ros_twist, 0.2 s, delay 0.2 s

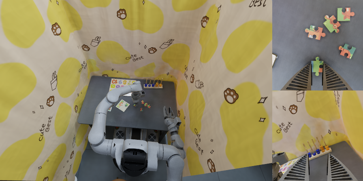R 426 -262 212, 97 16 -17, 7 -91 -41, 47. L 542 33 15, 0 0 -100, -91 -42 0, 26. Camera -159 3 1384, 54 2 -84, 8 -100 2

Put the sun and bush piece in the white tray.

right_twist: {linear: {x: 0.000, y: 0.000, z: 0.000}, angular: {x: 0.00, y: 0.00, z: 0.00}}
right_gripper: {position: 0.047}
left_twist: {linear: {x: 0.001, y: -0.003, z: 0.003}, angular: {x: -0.01, y: 0.03, z: -0.01}}
left_gripper: {position: 0.022}
